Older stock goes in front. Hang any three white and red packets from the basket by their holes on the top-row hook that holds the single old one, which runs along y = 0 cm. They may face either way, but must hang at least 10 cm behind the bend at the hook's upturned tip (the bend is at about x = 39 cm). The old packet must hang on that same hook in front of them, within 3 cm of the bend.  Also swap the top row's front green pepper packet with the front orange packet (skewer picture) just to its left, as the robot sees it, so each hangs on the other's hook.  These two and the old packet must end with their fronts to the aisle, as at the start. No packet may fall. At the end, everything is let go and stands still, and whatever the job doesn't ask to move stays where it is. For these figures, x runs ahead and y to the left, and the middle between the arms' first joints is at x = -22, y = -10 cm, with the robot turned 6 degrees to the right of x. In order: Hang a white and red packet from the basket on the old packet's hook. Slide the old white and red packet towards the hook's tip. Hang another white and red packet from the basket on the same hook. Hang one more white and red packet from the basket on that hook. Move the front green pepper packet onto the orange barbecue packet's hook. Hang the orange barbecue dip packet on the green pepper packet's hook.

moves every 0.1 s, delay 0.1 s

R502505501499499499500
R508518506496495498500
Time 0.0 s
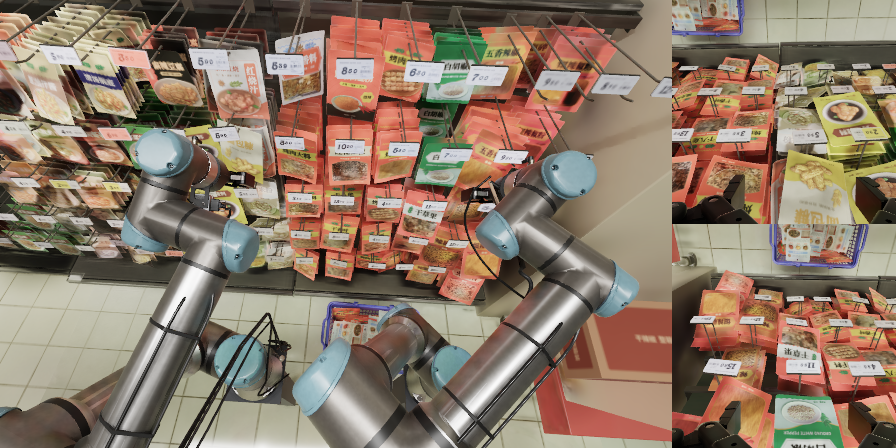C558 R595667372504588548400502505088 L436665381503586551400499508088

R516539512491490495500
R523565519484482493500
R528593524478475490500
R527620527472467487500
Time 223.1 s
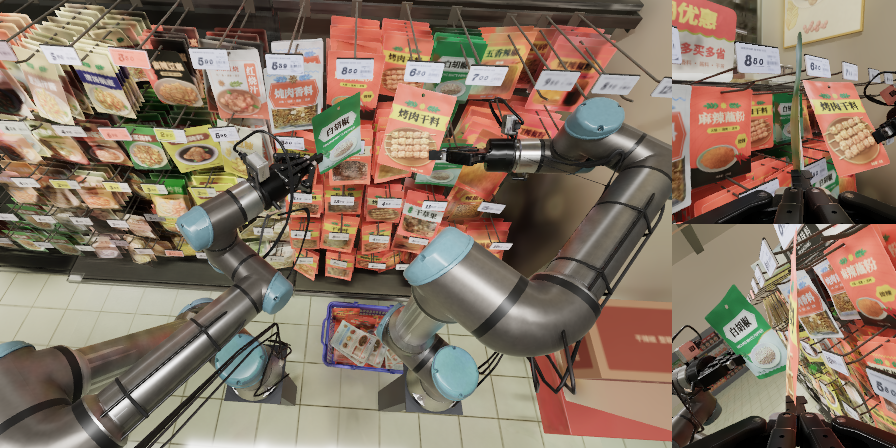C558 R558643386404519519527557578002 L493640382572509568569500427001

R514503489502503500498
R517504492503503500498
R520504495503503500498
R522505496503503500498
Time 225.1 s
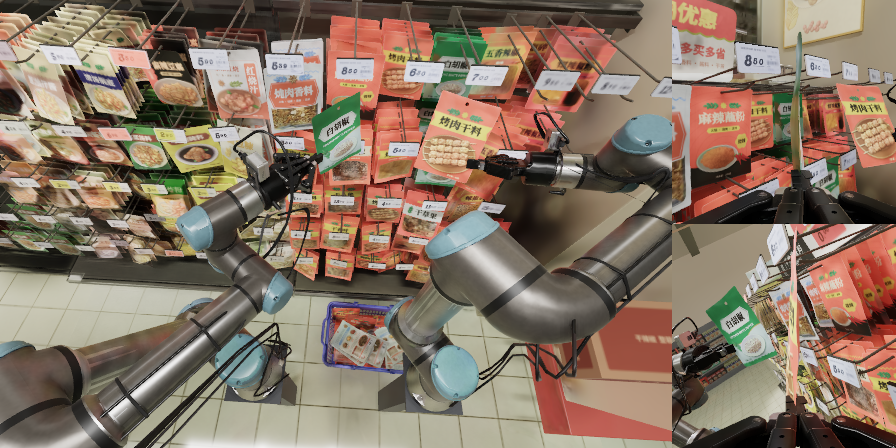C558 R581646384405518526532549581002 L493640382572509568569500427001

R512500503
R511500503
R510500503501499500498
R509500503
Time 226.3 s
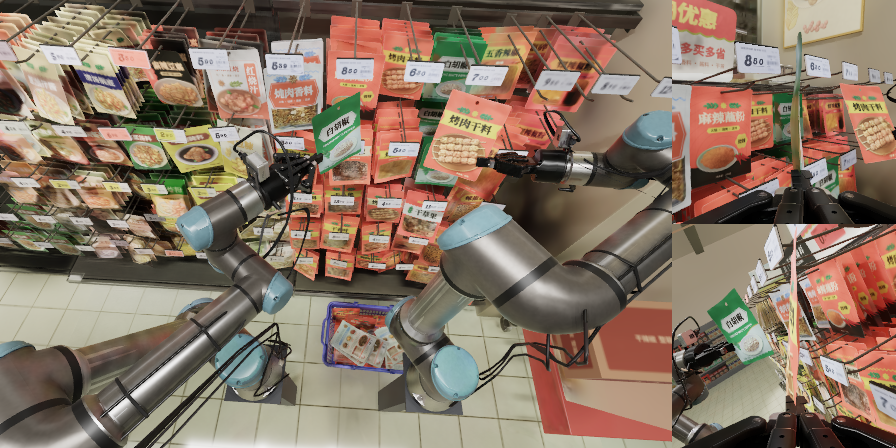C558 R587646386405518525530548582002 L493640382572509568569500427001

R505500501
R505500501501499500498
R505500501
R505500502
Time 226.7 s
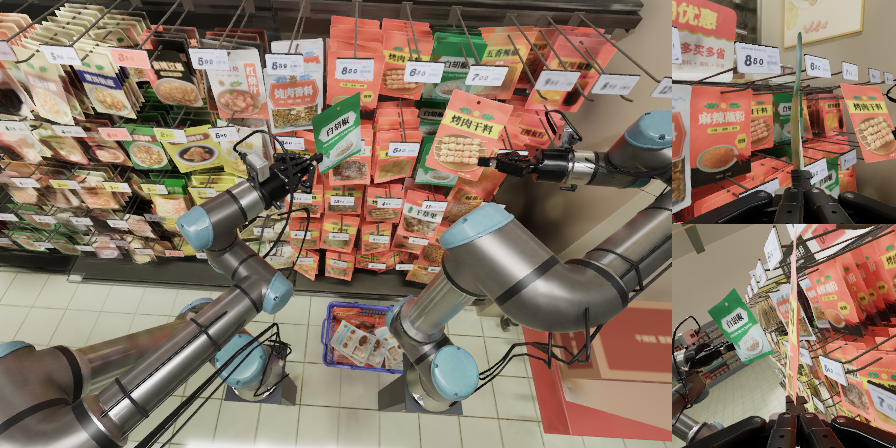C558 R588646386405518524530547583002 L493640382572509568569500427001

R504500502
R504500502
R503500501
R503500501
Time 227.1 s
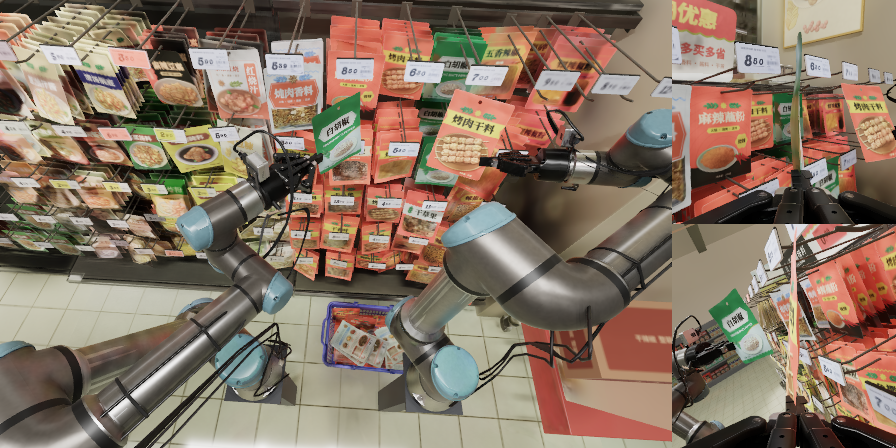C558 R588646386405518524530547583002 L493640382572509568569500427001

R502500501
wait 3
R499500506501501500498
R498499512
R496499518502503500498
R495499521503503500498
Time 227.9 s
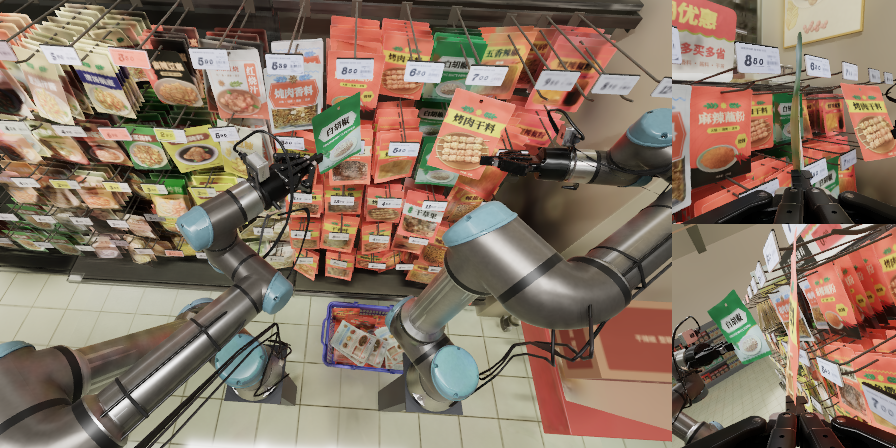C558 R589646388405518525530547583002 L493640382572509568569500427001

R496499520503503500498
R497498519502502500498
R498498518
R499497517
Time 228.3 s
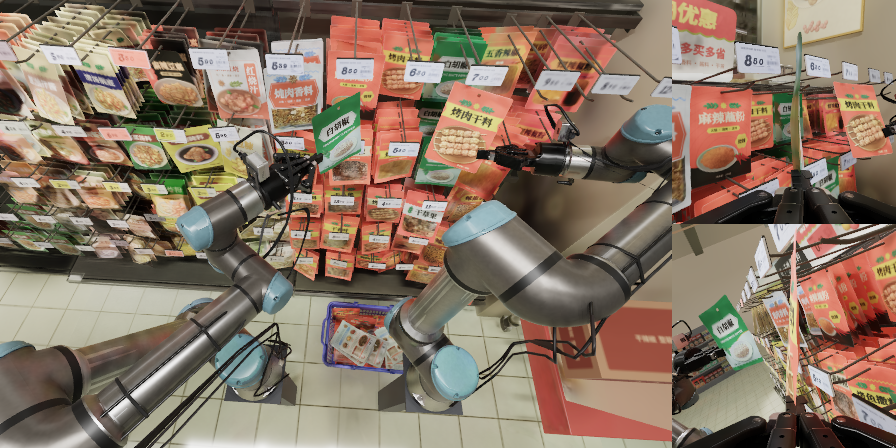C558 R588646393405517527532545583002 L493640382572509568569500427001

R500498516
R500497514
R500497513
R500497512
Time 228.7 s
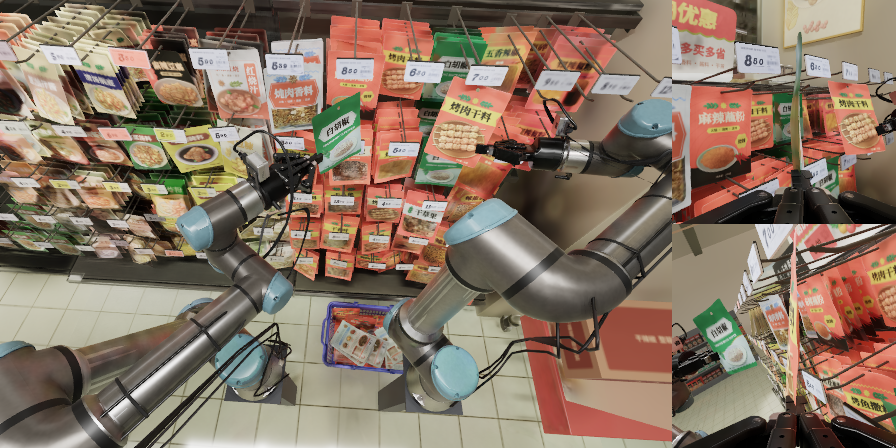C558 R588645396405517527532545583002 L493640382572509568569500427001

R500497510
R500498509
R500499509
R500500508
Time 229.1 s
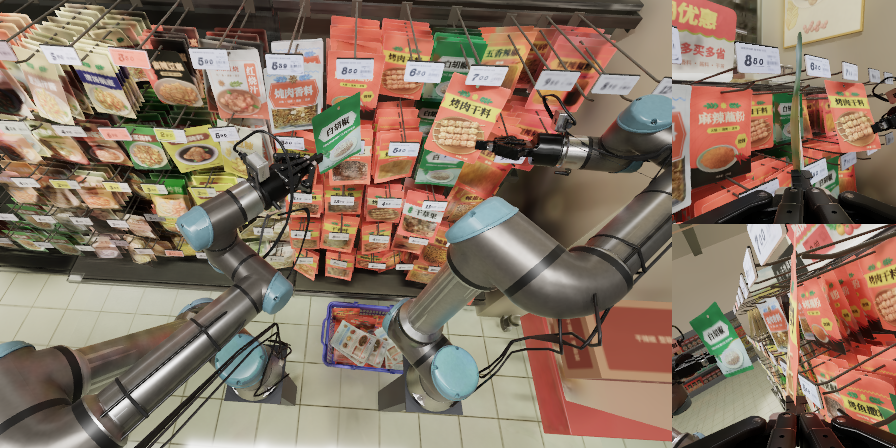C558 R588645399405517528532545583002 L493640382572509568569500427001

R499500508
R499500506
R499500506
R499501505
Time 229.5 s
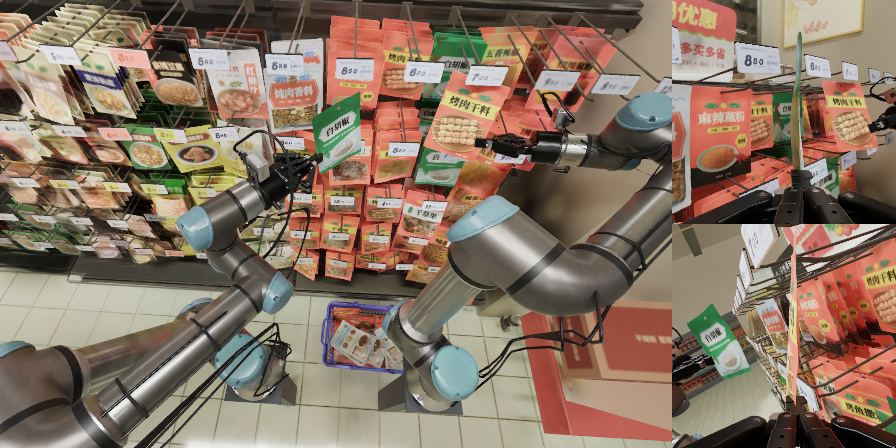C558 R588645400405517527532545583002 L493640382572509568569500427001

R499501505500501501498
R499502505
R499502505
R499502505
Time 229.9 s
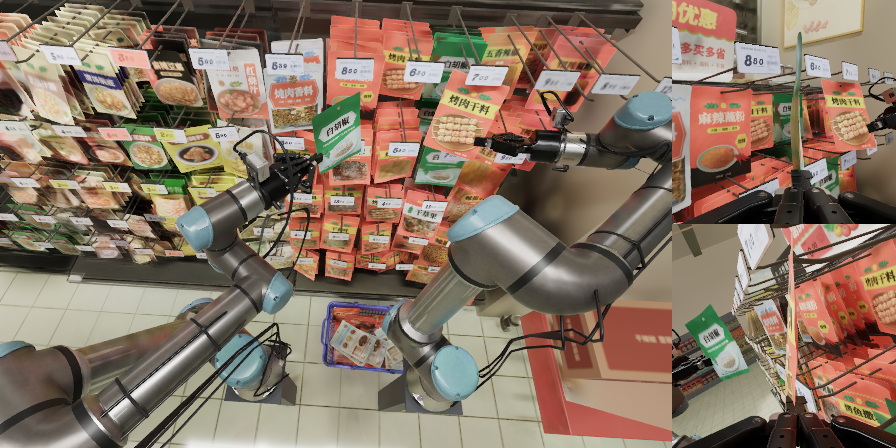C558 R588645402405517528533545583001 L493640382572509568569500427001

R499502504
R499502504
R499502503
R499502504499500501499
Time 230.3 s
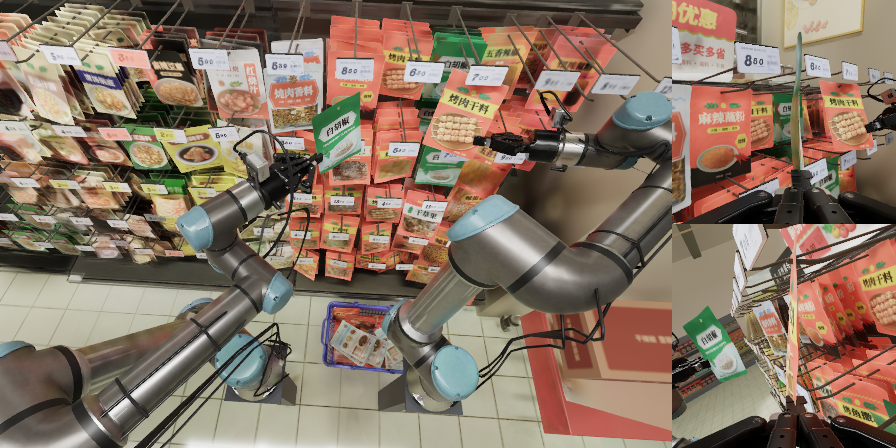C558 R588645402405516528533545583001 L493640382572509568569500427001

R499502504
R499502504
R499502504
R499502504499501500498
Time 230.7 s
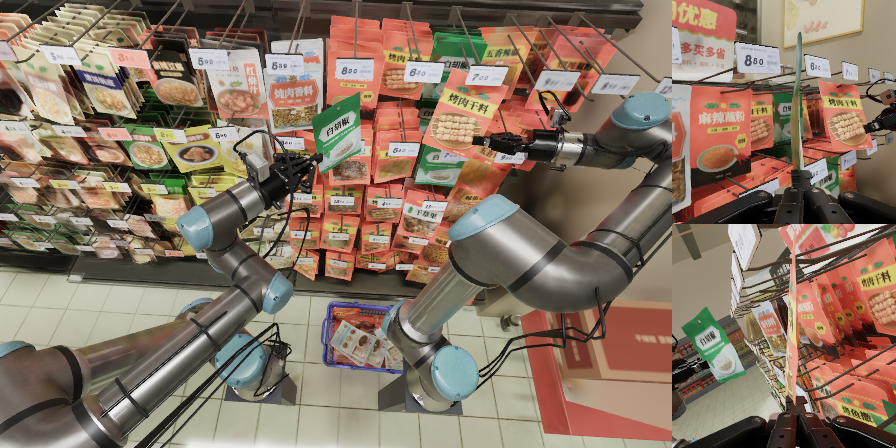C558 R588646403405516528532546583002 L493640382572509568569500427001

R499501503
R499501502
hold
hold
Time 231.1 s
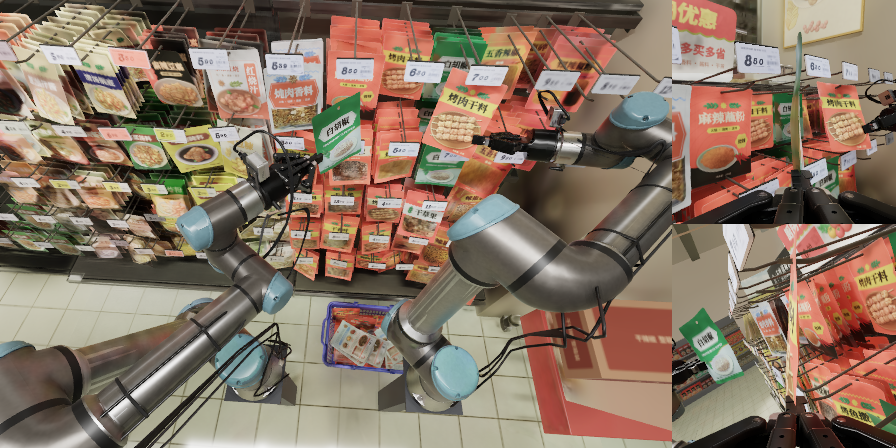C558 R588646404406516529533546582002 L493640382572509568569500427001

hold
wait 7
R498502505498502502499
R496503511496503504499
R496503511496503504499
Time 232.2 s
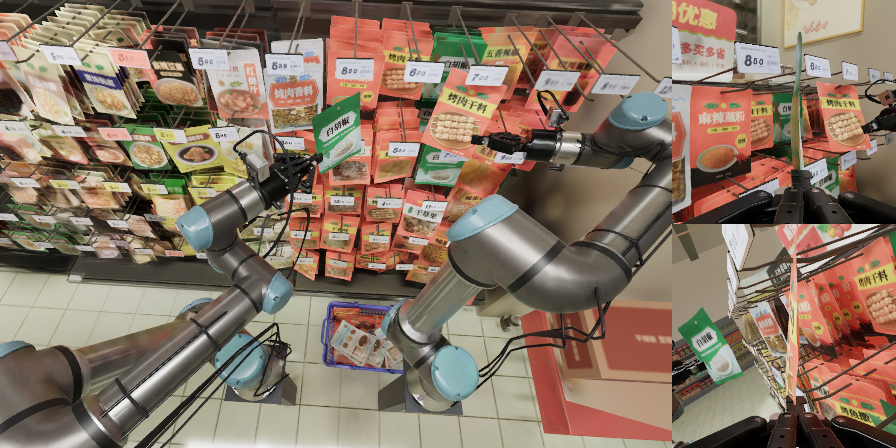C558 R587646405406516529533547582001 L493640382572509568569500427001

R494503515496505505499
R494503518496505505499
R493503520497506505499
R494503517497505504499
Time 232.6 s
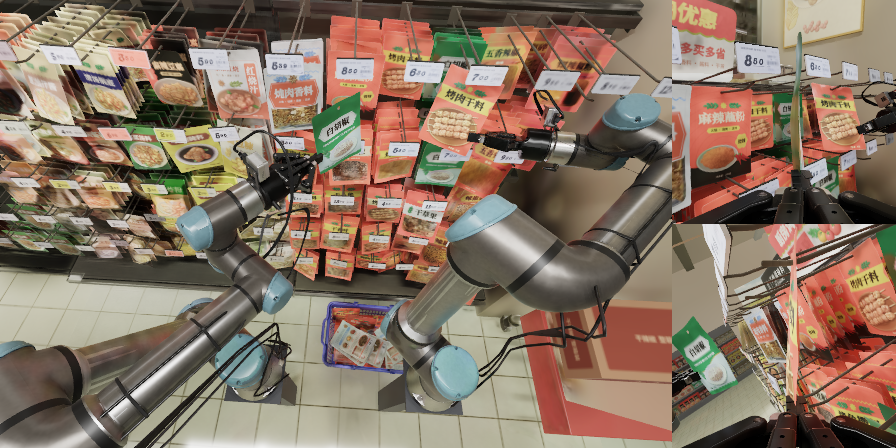C558 R585647408406513532534551579001 L493640382572509568569500427001

R495503519498505504499
R495503520499505504499
R496503522499505504499
R496503522499505503499
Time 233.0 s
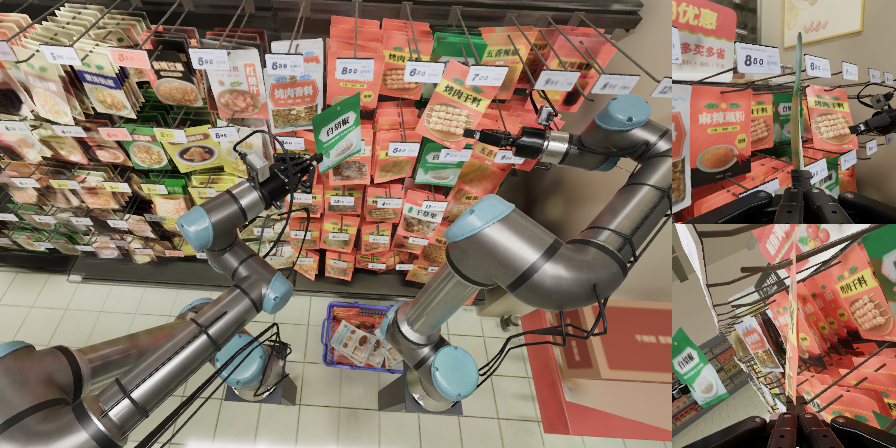C558 R584647413407511536536553577001 L493640382572509568569500427001

R498504523502505502499
R499505523504504500499
R501506524506504498499
R502506519506503498499
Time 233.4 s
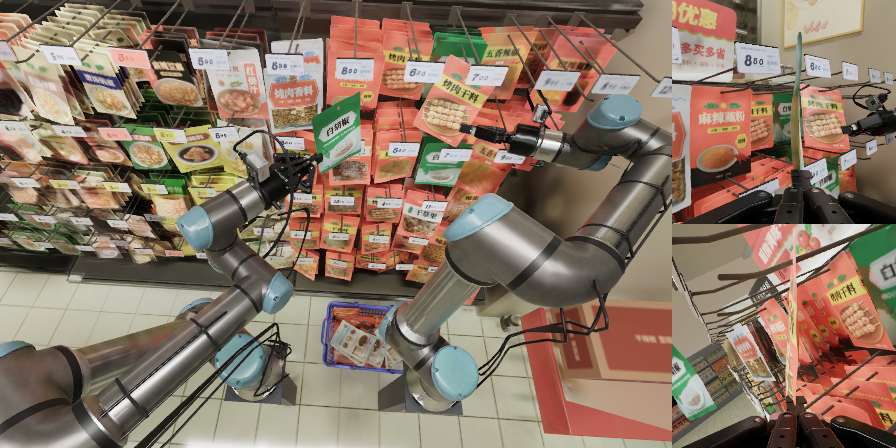C558 R583648418409509540538552576001 L493640382572509568569500427001

R505506517509502495499
R507507515512502494499
R508508514514501492499
R509508514515501491499
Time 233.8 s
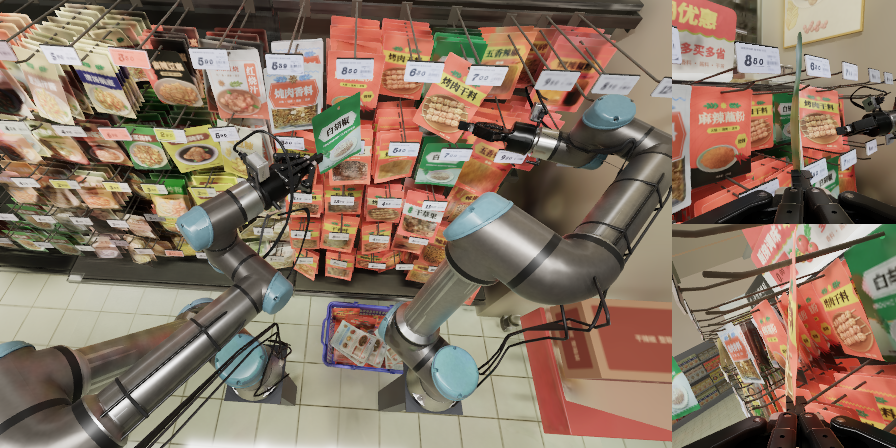C558 R584649422410509542542544580001 L493640382572509568569500427001

R509507513515501491499
R509506512514501492499
R509505511513501493499
R507504509510501494499
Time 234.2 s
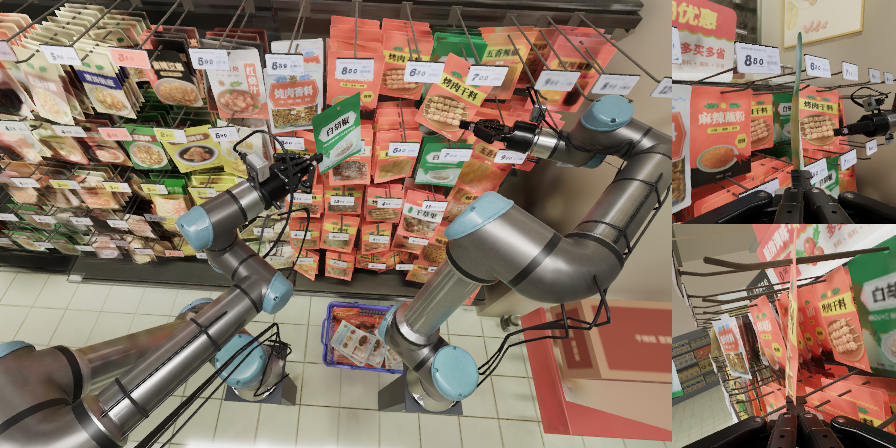C558 R586651425411511544545531584001 L493640382572509568569500427001

R507503508509501495499
R506503508509500495499
R506503508508500495499
R506502507508500495499
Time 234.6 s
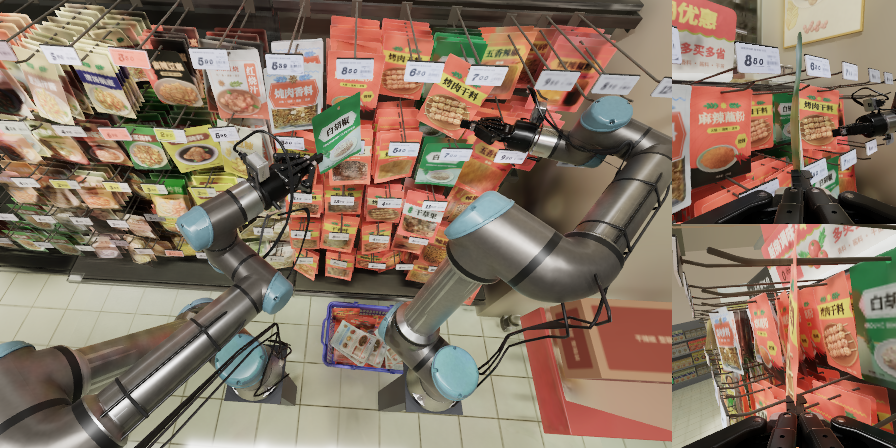C558 R588652426411511545546522586001 L493640382572509568569500427001

R506502507507500496499
R505502506507501496499
R505501506506501497499
R505501506506501497499
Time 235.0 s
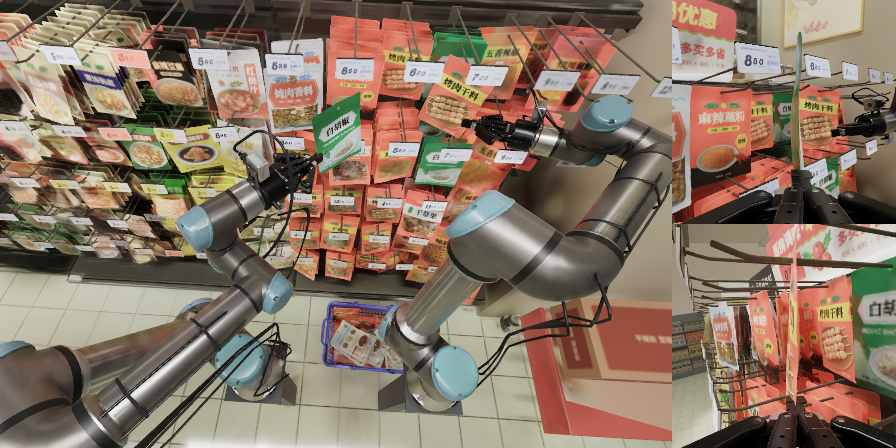C558 R589652428412512546547515587001 L493640382572509568569500427001

R504501505504501498499
R504501503504500498499
R504501501503500498499
R504500499503499498499
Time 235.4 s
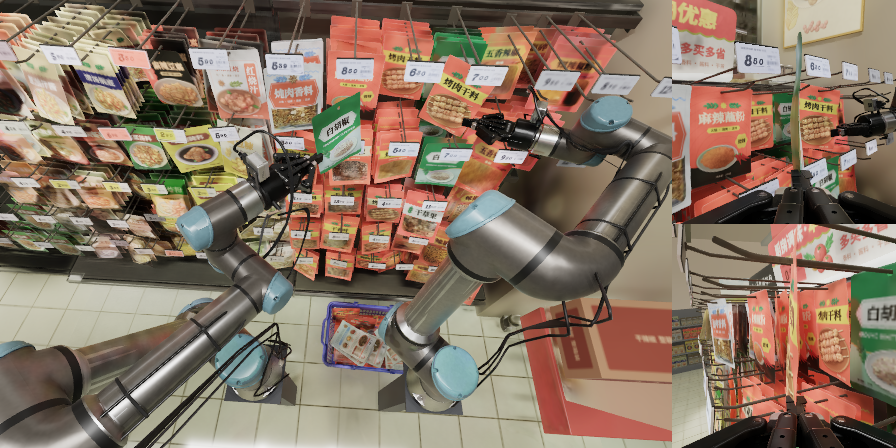C558 R589652428412512546548511587001 L493640382572509568569500427001

R504500498503499498499
R504500498503499498499
R504500497503499498499
R504500497503499498499
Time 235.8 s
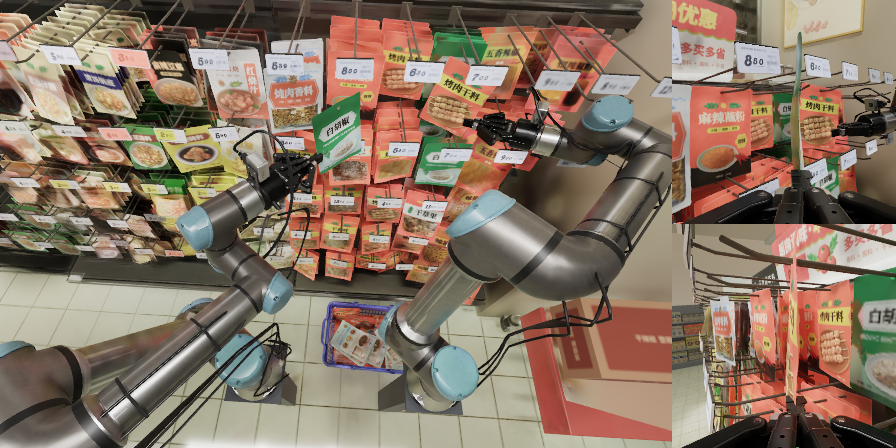C558 R590652428412512546547508588001 L493640382572509568569500427001

R504500497503499498499
R504500497503499498499
R504500498502499498499
R503501499
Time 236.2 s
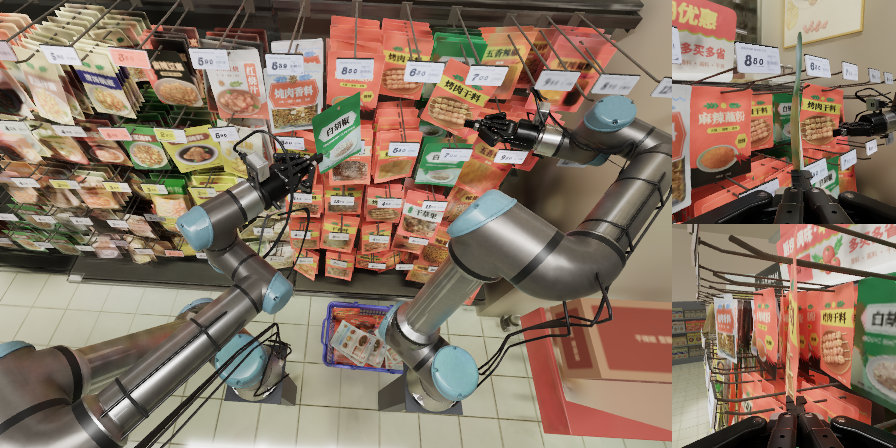C558 R591652427412513545546504589001 L493640382572509568569500427001

R502501500
R502501500
hold
hold
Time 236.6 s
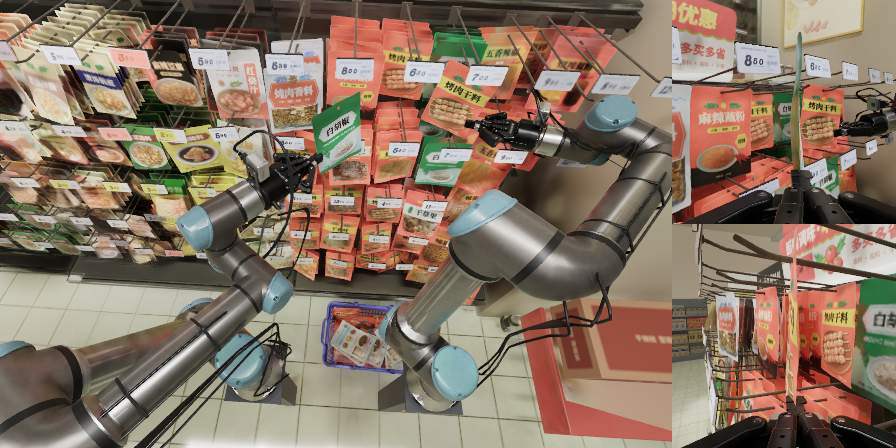C558 R591652427412513545546504589001 L493640382572509568569500427001

hold
hold
hold
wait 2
R500500500500500500525
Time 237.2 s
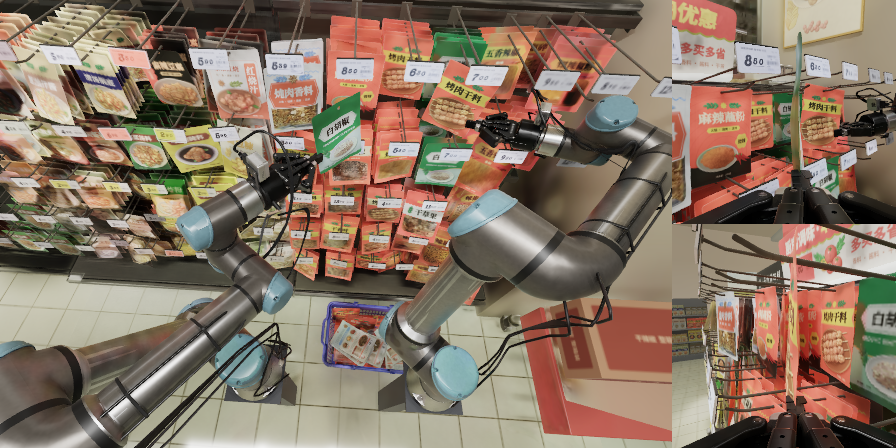C558 R591652427412513545546504589001 L493640382572509568569500427001

R500500500500500500525
R500500500500500500525
R500500500500500500525
R500500500500500500518
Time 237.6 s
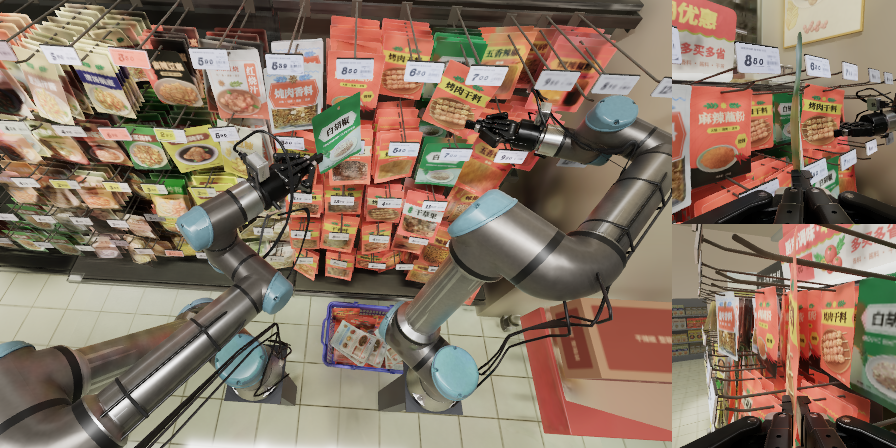C558 R591652427412513545546504589024 L493640382572509568569500427001

hold
hold
hold
hold
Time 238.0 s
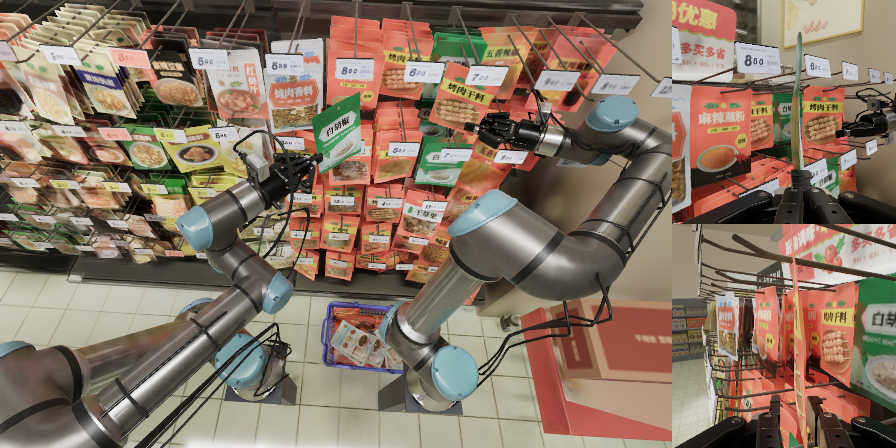C558 R591652427412513545546504589026 L493640382572509568569500427001

hold
hold
hold
hold
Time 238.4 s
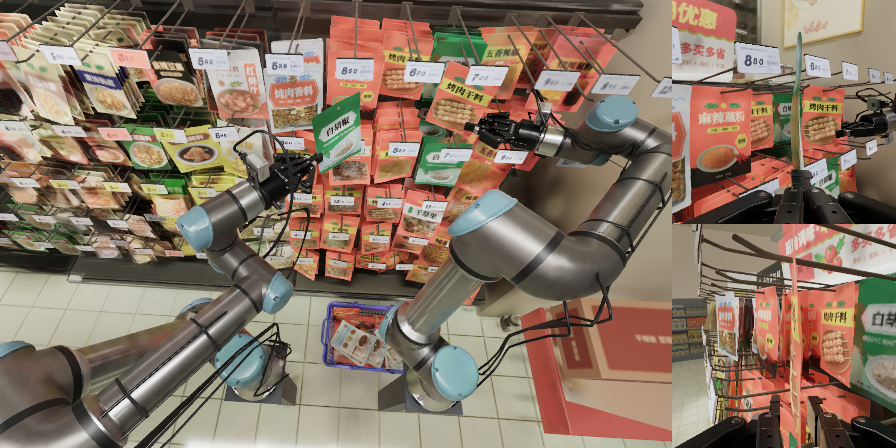C558 R591652427412513545546504589026 L493640382572509568569500427001

R505499497
R510499495
R515499492
R514499492
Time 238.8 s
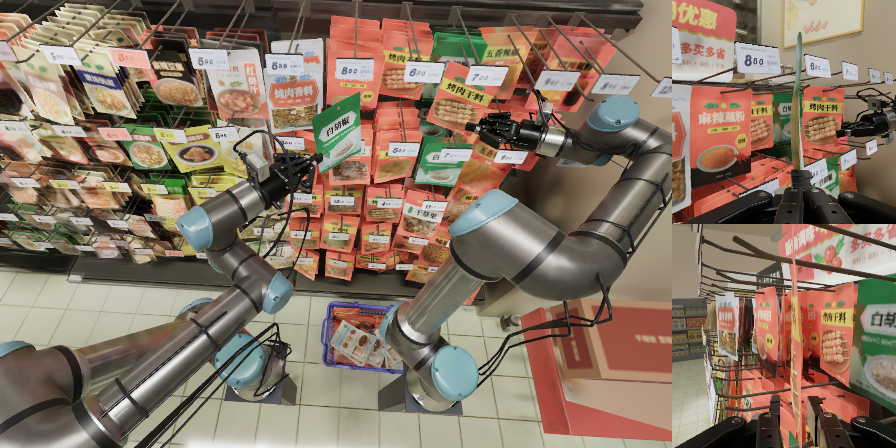C558 R593652426412513545546504589026 L493640382572509568569500427001

R513499492 L506500501499502499500
R512499493 L512501503498504499500
R511499493500501500500 L518501504496505498500
R510500493 L521502505495506498500
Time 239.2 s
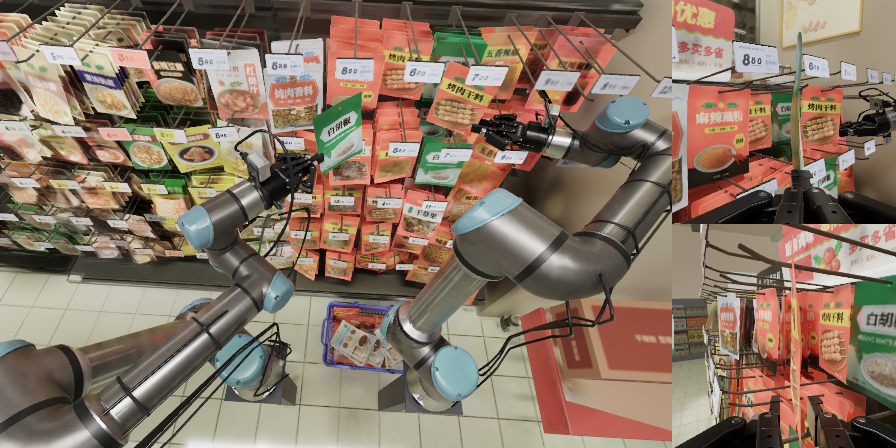C558 R596652424412513545546504589026 L495640382574509567567499426001

R510500492 L523502505495506497500
R509500492 L524502505494506497500
R509499492 L523502505495506497500
R507499488500502500500 L524502505494506497500
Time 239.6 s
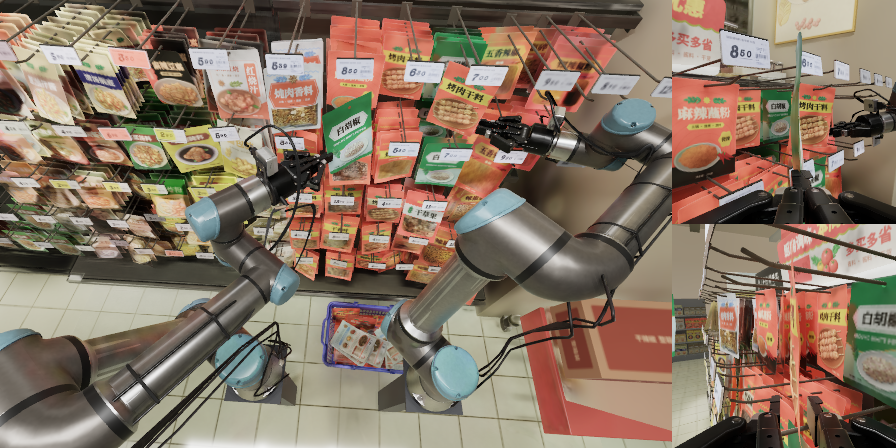C558 R598652423412513546547504588026 L500641383577510563563494423001

R505499484500503500500 L524502506494506497500
R503500480500504500500 L524502506494506497500
R502500478500505500500 L524502506494506497500
R502501477500506500500 L524502506494507497500
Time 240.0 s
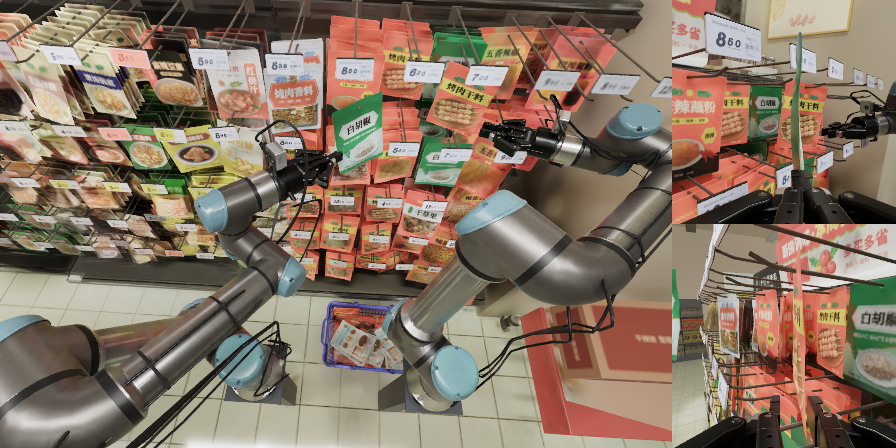C558 R600652420413513548549504587026 L505641384580511559560489420001

R502501477501506499500 L524502506494507497500
R502501478500506499500 L523502505495506497500
R502500478500505499500 L523502505495506497500
R502499477500504500500 L523502505495506497500
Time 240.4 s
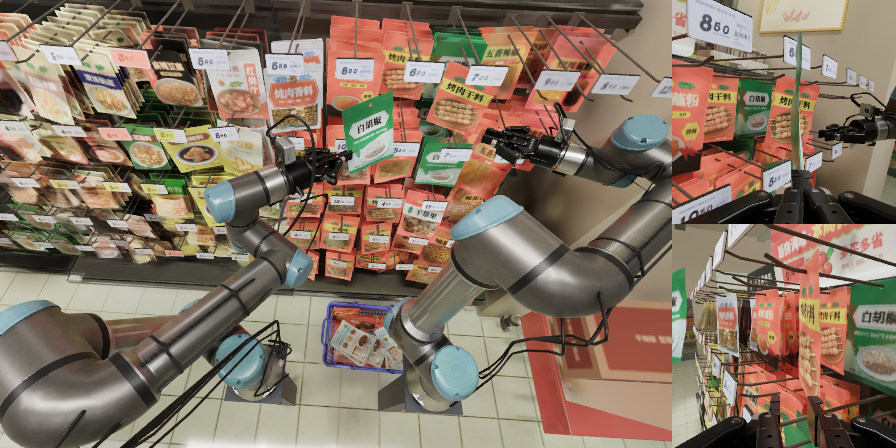C558 R601652414416514552553503585026 L511642386584512553554483418001

R502498476500503500500 L524502505494506497500
R501498476500503500500 L525502505494507497500
R501497475 L525502506494507497500
R501497475500503499500 L525502506494507497500
